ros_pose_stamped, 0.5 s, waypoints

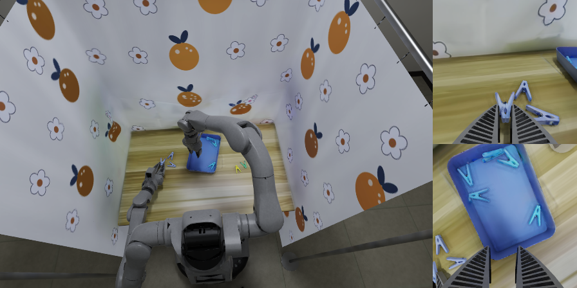R 476 46 156, -1 0 -100, -59 -80 0, 38. L 484 267 30, 86 -19 -48, -21 -98 1, 17. Camera -146 -44 1385, 48 -3 -88, -8 -100 -1
right_pose: {position: {x: 0.4761, y: 0.0464, z: 0.1562}, orientation: {x: -0.950, y: 0.313, z: 0.004, w: 0.001}}
right_gripper: {position: 0.0380}
left_pose: {position: {x: 0.4837, y: 0.2665, z: 0.0300}, orientation: {x: 0.854, y: -0.089, z: 0.509, w: 0.057}}
left_gripper: {position: 0.0166}

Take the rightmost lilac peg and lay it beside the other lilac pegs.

right_pose: {position: {x: 0.4780, y: 0.0441, z: 0.1568}, orientation: {x: -0.950, y: 0.312, z: 0.002, w: 0.001}}
right_gripper: {position: 0.0396}
left_pose: {position: {x: 0.4861, y: 0.2698, z: 0.0159}, orientation: {x: 0.853, y: -0.084, z: 0.512, w: 0.054}}
left_gripper: {position: 0.0281}
